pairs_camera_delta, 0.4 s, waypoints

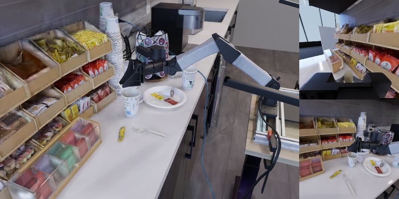R -115 -65 1136, -85 27 -45, -53 -42 74, 28. Camera 681, 0 -86 -50

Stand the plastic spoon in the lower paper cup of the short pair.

position x=+12 y=+9 z=+15 rotation rx=+0.1 ry=+0.3 rz=-0.1 grip=-11
